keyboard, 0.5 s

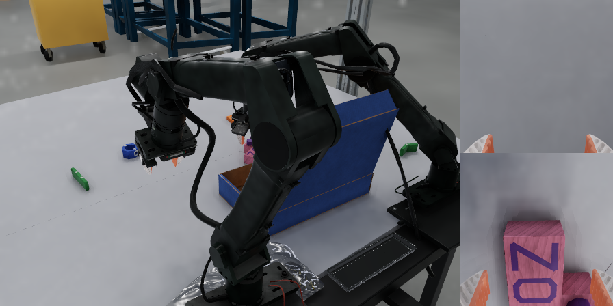R 60 566 1002, -1 100 1, -87 -1 49, 60. L -139 454 719, -22 91 36, 86 0 52, 53. Camera 625, 0 51 86, 100 0 0

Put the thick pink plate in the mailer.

R> d1 f21 s1
